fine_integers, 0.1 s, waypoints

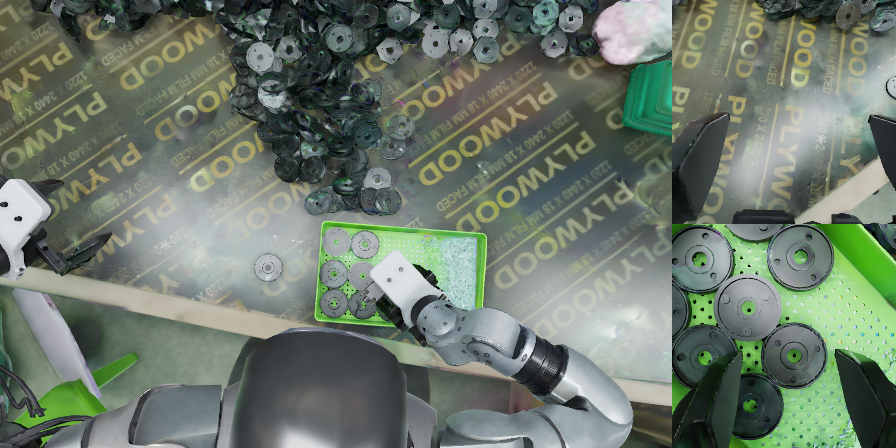R 159 -78 44, 34 36 -87, 74 -68 1, 50. L 197 319 199, 55 -45 -70, -64 -77 0, 81. Camera 147 18 878, 10 0 -99, 11 -99 2
15939,-7829,4423,-26156,-11540,-6910,5043,19693,31887,19909,25213,-9088,10491,8105

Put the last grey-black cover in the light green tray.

15934,-7299,6709,-26206,-11481,-6834,4941,19770,31857,19844,25245,-9061,10494,8178
